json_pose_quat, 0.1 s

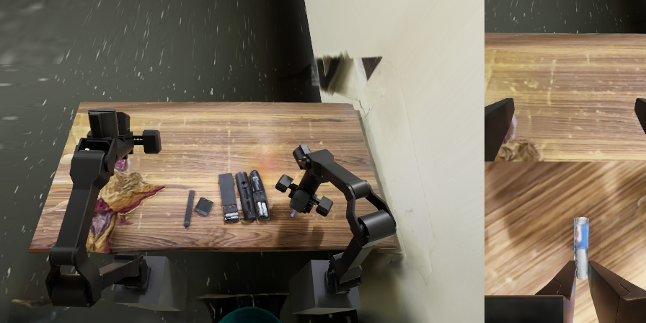R 239 -202 41, -21 13 -97, 53 85 0, 7. L 350 309 289, 76 1 -64, 2 -100 1, 86. Camera -127 -8 972, 50 0 -86, 2 -100 1
{"right": {"position": [0.239, -0.202, 0.041], "rotation": [0.120, -0.274, -0.954, -0.035], "gripper": 0.007}, "left": {"position": [0.350, 0.309, 0.289], "rotation": [0.001, 0.907, 0.010, 0.422], "gripper": 0.086}}

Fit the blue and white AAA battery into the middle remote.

{"right": {"position": [0.241, -0.170, 0.060], "rotation": [0.100, -0.212, -0.972, -0.025], "gripper": 0.000}, "left": {"rotation": [0.001, 0.906, 0.010, 0.422]}}
